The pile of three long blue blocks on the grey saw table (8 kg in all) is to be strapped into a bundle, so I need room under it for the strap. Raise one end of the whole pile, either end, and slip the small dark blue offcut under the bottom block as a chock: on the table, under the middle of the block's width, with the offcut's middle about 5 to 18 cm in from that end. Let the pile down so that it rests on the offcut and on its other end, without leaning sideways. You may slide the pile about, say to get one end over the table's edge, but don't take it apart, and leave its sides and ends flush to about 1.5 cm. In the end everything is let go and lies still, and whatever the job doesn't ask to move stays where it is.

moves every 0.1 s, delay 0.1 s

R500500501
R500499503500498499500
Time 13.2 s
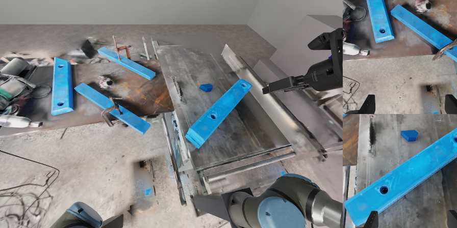C557 R600575329491589545598499520087 L388573287491589546598501518088

R499497506499497498500
R499494511499495497500
R499492515498493496500
R499492519498491494500
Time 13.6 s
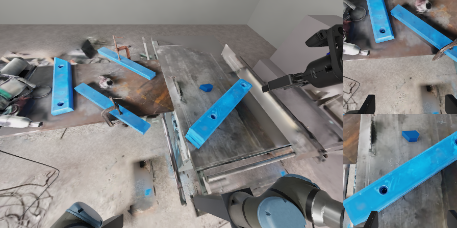C557 R600574331492589544597497524087 L388573287491589546598501518088

R499492522498489493500
R499492526498488493500
R500492530497486493500
R500493534496485492500
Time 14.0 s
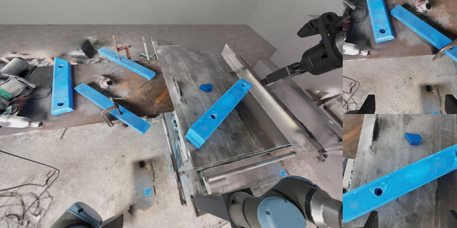C557 R600571340493591540591489540087 L388573287491589546598501518088

R502495537496484492500
R503497541496483492500
R505499544495482492500
R507502548494480492500
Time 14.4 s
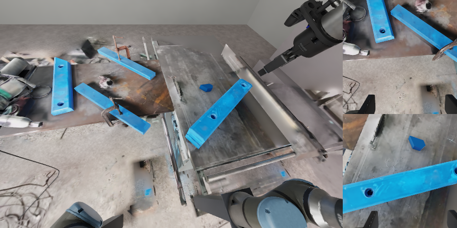C557 R600570355495594534579483559087 L388573287491589546598501518088

R509505550494479493500
R512510553494478493500
R514514554494478494500
R518518555494478494500
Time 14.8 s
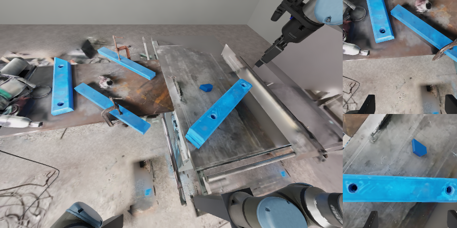C557 R604573373496597525559482579087 L388573287491589546598501518088

R521522555494477496500
R525527555494477496500
R528532554494477497500
R531536553494477498500
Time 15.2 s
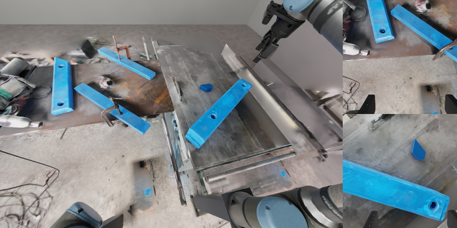C557 R611580390495598518536485592087 L388573287491589546598501518088

R533539550494476499500
R536542548494477500500
R538546544495477500500
R540548540496478501500
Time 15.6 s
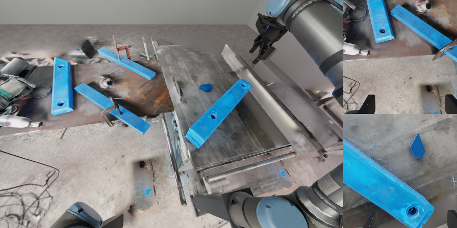C557 R623594408492599509508492599087 L388573287491589546598501518088

R540550536496478502500
R541551532496480503500
R541552528496480503500
R541552523497481503500
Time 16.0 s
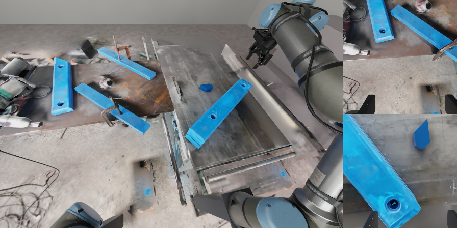C557 R639614422488599500478497598087 L388573287491589546598501518088

R539550520498482503500
R537549516498484504500
R535546513498485504500
R532544509498486504500
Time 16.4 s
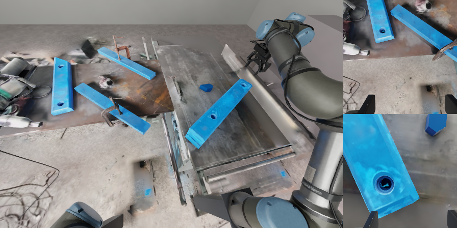C557 R651629428484599495460498592087 L388573287491589546598501518088

R529539507499488503500
R525535504500490503500
R522529503500491503500
R517524502500493502500
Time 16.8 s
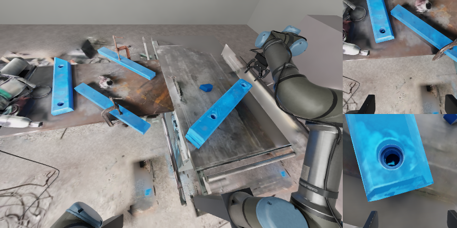C557 R661643430481598492447497585087 L388573287491589546598501518088

R513518502499495502500
R508512501
R504506501
R501502500
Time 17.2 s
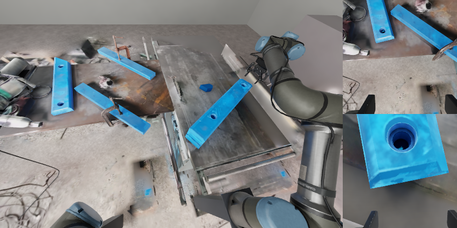C557 R665649431480597490442497581087 L388573287491589546598501518088

hold
hold
hold
R501507500500499501460 L505503500500501499460
R501512500499499503460 L509506499500502497460
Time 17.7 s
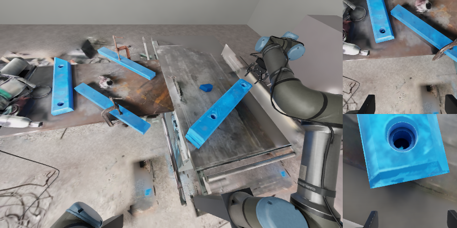C557 R665649431480597490442496581087 L388573287491589546598501518087

R502517500498500504460 L513508499499502496460
R501516500498500504460 L511507499499502497460
R500514500498500503460 L512507500499502497460
R499513499499500503460 L513509499500502496460
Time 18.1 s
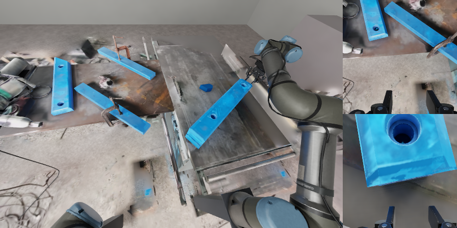C557 R665655431475596488442495581033 L392576287496589545599497515036

R499514498498500503468 L515509499500502495464
R499514497498500504482 L515509499500502496480
R498512498498500504494 L515509499499503496493
R498513498498500503500 L514509499499503496500
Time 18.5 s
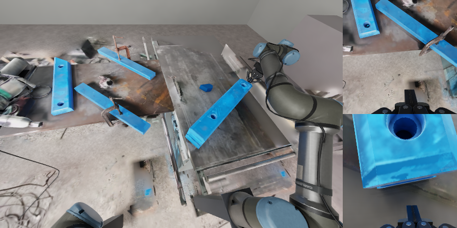C557 R665659431471595485442495581001 L397579287502589545599492513000

R498511498499500503500 L514509499499503496500
R499510498499500503500 L514509500500502496500
R498509497499500503500 L515509500500502496500
R498510497498500503500 L515509499500502496500
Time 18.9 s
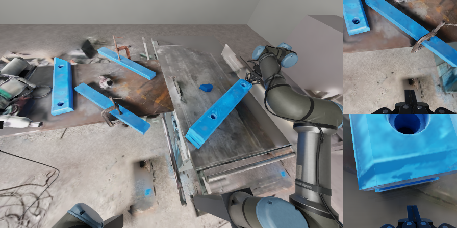C557 R664663430467593484442494581001 L402582287508589544599487510000

R497510497498500503500 L515509499499503496500
R498510497498500503500 L515509499499503496500
R498509497 L515509499499503495500
R499507498499500502500 L510507499500502497500
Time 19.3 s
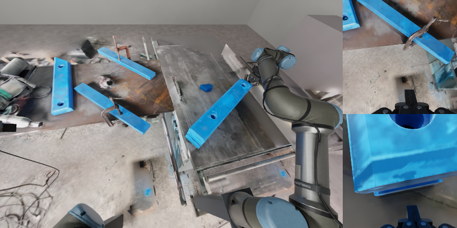C557 R663666429464592482442493581001 L407585286514589543598482507000

R499506498 L511506499500502497500
R498503499499500502500 L511507499500502497500
R498506497 L515509499499502496500
R498504498499500502500 L515509499499502496500
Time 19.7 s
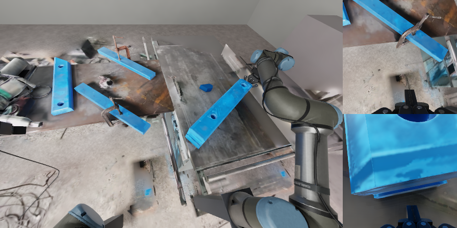C557 R662668428463591481443493582001 L411588286519589542597478504000

R498506497499500503500 L515509500499502496500
R498505498 L515509499500503495500
R498506497499500502500 L515509499500503495500
R499505498 L511506499500502497500
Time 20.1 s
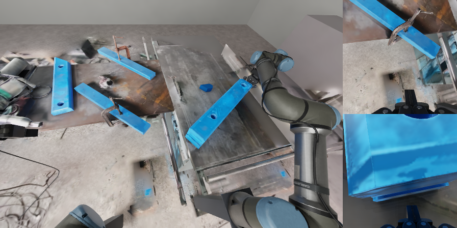C557 R662671427460590480443493582001 L417591286525588541596472501000

R499501499 L510506500500501497500
R499502499500500501500 L512507500500502497500
R498503498 L515509499499503496500
R498500498 L515509499499503496500
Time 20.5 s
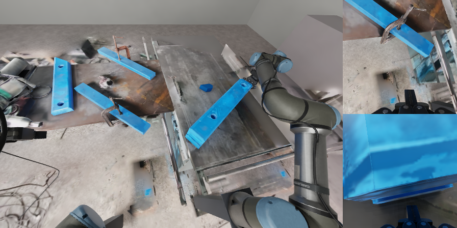C557 R661672427459589480443492582001 L421594286529587540595469499000

R499500498499500501500 L514509499499502496500
R499499499 L514510499500502495500
R498500499 L515509499500503496500
R499503498 L511507499500502497500
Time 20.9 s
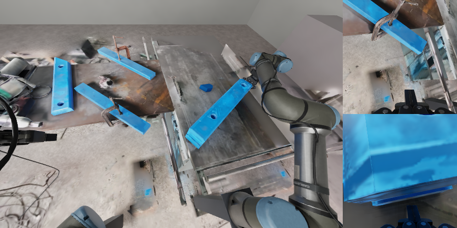C557 R660673426458588479443493582001 L426597285535585538593463497000

R499499499 L511506499499502497500
R499497500 L511507499499501496500
R499498499 L515509499499502495500
R499497500 L515510499500502496500
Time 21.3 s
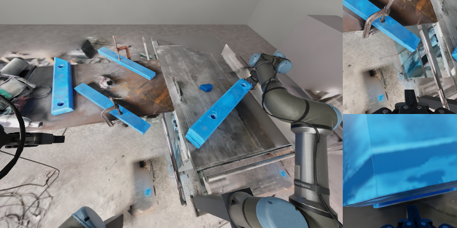C557 R660673426458588479443493582001 L429599285539584537591460495000

R499498500 L515509499500503496500
L515509499500503496500
L515508500499503496500
R499499500 L511507500499502497500
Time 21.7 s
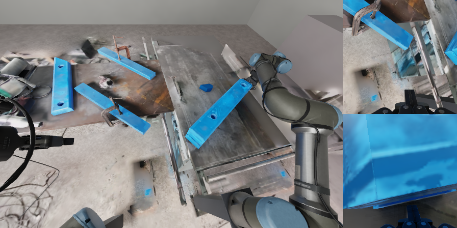C557 R660673426458588479443492582001 L435602285544582535589455492000

R499499499 L510506500499502497500
L511507499500502496500
L515509499500502495500
R500501500 L515510499500502496500
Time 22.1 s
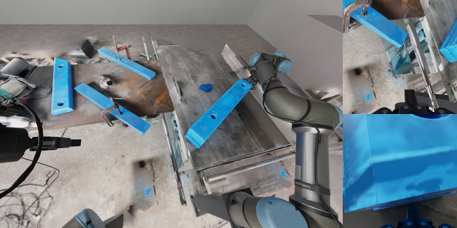C557 R660672426458588479443492582001 L439605284550580533586451490000

R499501499 L515509499499502496500
L514509499499503496500
L514509499499503495500
L510507499500502497500
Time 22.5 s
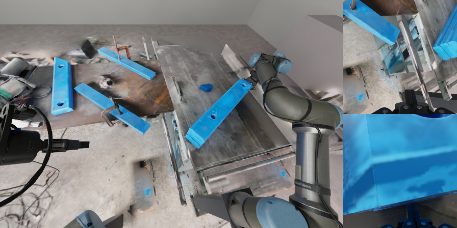C557 R660673425458588479443492582001 L445608284554578531584446488000

R499499499 L511506499500502497500
L512507499500502497500
L515509499499503496500
L514509499499502496500
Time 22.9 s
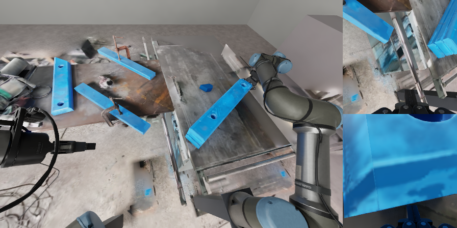C557 R659672425458588479443492582001 L449611284558576529581443486000

R499500499 L514509500499502496500
L515509499500502495500
L515509499500503495500
L510506499500502497500
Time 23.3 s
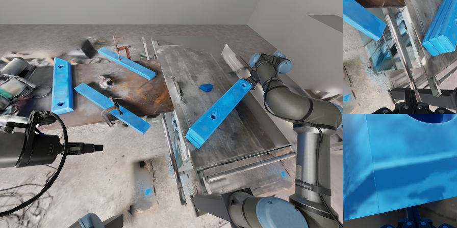C557 R659672425458588479443492582001 L454614283563572527577438484000

L510506500499502497500
R499500499 L511507500499502497500
L515509499499502496500
L515509499500502496500
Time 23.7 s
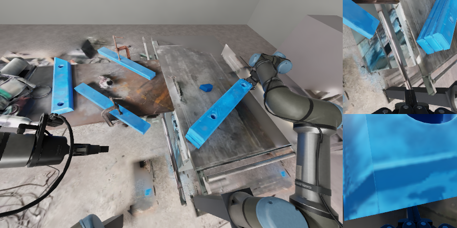C557 R659672425458589479443492582001 L458617283567570525574435483000

R499500499 L515509499500502496500
R498500498 L514509499500503495500
R498500498 L514509499499503496500
R498500498 L510507499499502497500
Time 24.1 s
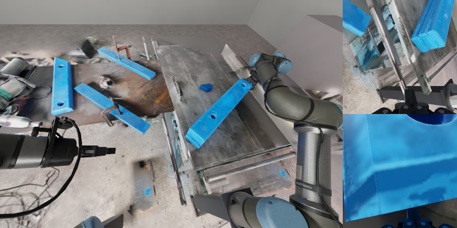C557 R659672425458589480443492582001 L463620283571566523570431481000

R498500499 L511507499499502497500
R498500498 L512507499500502496500
R498500498 L515509499500502495500
R497500498 L514509499500502496500
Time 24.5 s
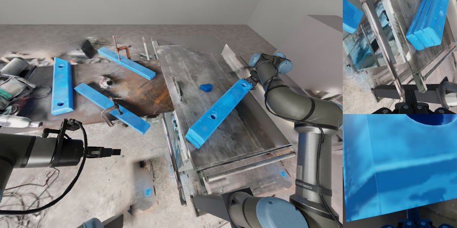C557 R659672425458589480443492582001 L467622283574564521567429480000

R497500498 L514509499499502496500
R497500498 L513508499499503496500
R497501498 L514508499499502496500
R498501498 L514508499500503496500
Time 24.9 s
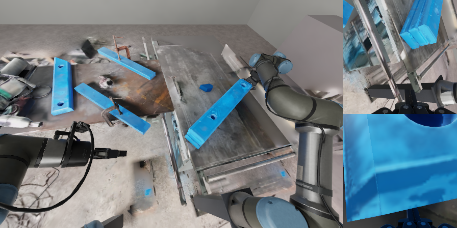C557 R659672424458589480443492582001 L472625282578560518562425479000

R497501498 L515509499500502496500
R497501497 L514509499500503496500
R497501497 L512508499499502496500
R497501497 L512507499499502496500
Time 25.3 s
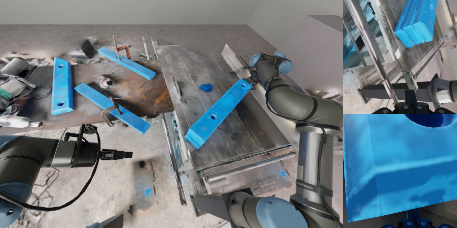C557 R659672424458589480443492582000 L477628282581556515558422477000

R497501497 L513508499499502496500
R497501497 L515509499500502496500
R497501496 L513508499499502496500
R497501496 L513508499500502496500
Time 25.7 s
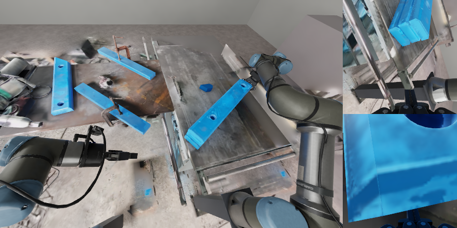C557 R658672423459589480443492582000 L482631282585552513553419476000

R497501496 L513508499499503496500
R497501496 L514509499500503496500
R497501495 L514508499499503496500
R496501494 L514508499500502496500
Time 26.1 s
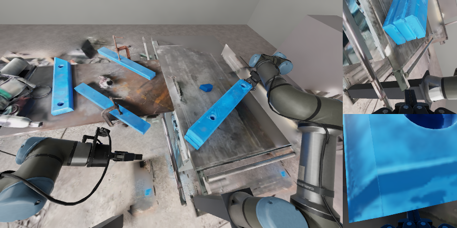C557 R658672422458589480443492582000 L486634281587548510549416475000

R497501496 L511507499499502497500
R497501495 L511507499500502497500
R497502495 L511507499500502497500
R497502495 L509505500
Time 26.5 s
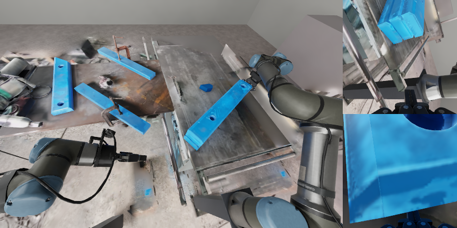C557 R657671421458589480443492582000 L491637281589544507545414474000

R497502495 L508505499499501498500
R496501494 L508504500499501497500
R496501494 L507504499
R497501495 L506504500
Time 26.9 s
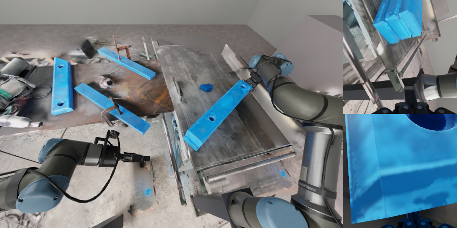C557 R657672420458589480443492582000 L493638281591541506541413475000

R497501495 L506504499500501499500
R497501495 L506503499
R497501495 L505503499500502498500
R497502494 L505503500
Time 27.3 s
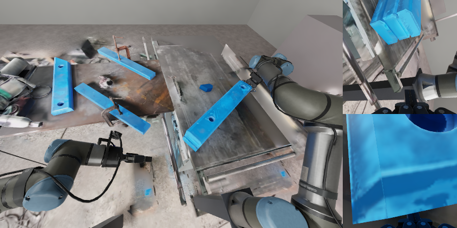C557 R657671419458589480443492582000 L495639281591540505540412474000

R497502494 L505503500
R496502495 L505502500500500499500
R496501495 L504502500499501498500
R496501495 L503502500
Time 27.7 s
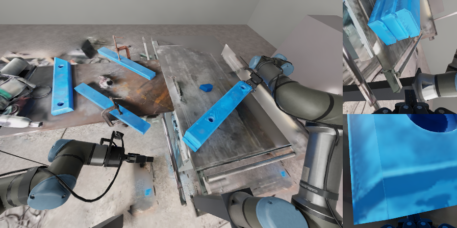C557 R656671417458589480443492582000 L497640281592539504539412474000

R497501495 L503502500
R497502495 L503502500
R497502495 L503502500500500499500
R497501495 L503501500
